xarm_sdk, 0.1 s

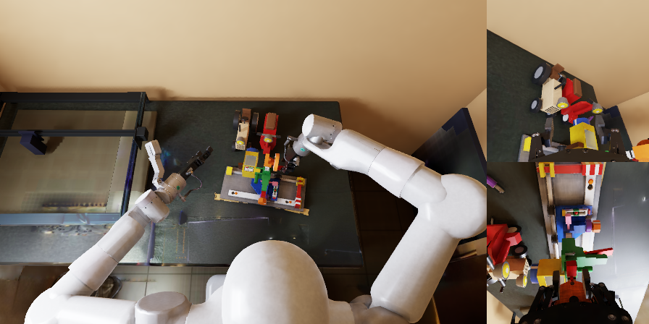R 472 -83 231, 5 25 -97, -99 16 0, 29. L 515 188 231, 82 -48 -30, -11 -65 76, 56. Camera 36 52 1191, 42 0 -91, 0 -100 0
right.set_servo_cartesian([472.3, -82.9, 231.2, -179.8, 14.9, -99.3])
right.set_gripper_position(344)
left.set_servo_cartesian([514.5, 187.6, 230.5, 111.5, -35.6, 46.5])
left.set_gripper_position(676)

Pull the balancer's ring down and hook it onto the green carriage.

right.set_servo_cartesian([471.1, -80.9, 221.9, -180.0, 15.0, -99.6])
right.set_gripper_position(332)
left.set_gripper_position(682)
